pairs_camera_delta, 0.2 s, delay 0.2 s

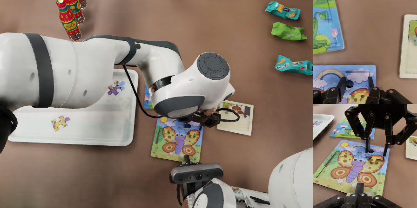R 93 170 847, -7 -42 90, 99 -9 4, 0. L 118 67 895, 1 42 91, 98 16 -8, 41. Camera 861, -1 -42 -91

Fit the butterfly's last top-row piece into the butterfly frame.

R: position x=+6 y=+11 z=+15 rotation rx=-0.4 ry=+0.9 rz=+0.6 | L: position x=+1 y=+0 z=+0 rotation rx=-0.2 ry=+0.4 rz=-0.2 grip=+15
